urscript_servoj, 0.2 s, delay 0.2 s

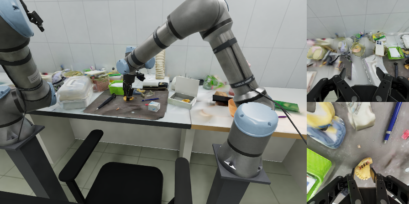R joints -28 -127 -88 -50 101 -244, 400 75 22, -13 16 -98, -81 -59 1, 48. L joints -45 -52 -110 -85 71 42, 374 556 423, 50 2 -87, -2 -100 -3, 88. Camera -445 -232 484, 86 13 -49, 15 -99 0
servoj([-0.4887, -2.2093, -1.5399, -0.8798, 1.7612, -4.2526]) # right
rq_move(116) # right
servoj([-0.7910, -0.9152, -1.9138, -1.4834, 1.2307, 0.7311]) # left
rq_move(0) # left

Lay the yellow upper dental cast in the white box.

servoj([-0.5129, -2.0242, -1.5802, -0.9875, 1.7431, -4.1087]) # right
rq_move(233) # right
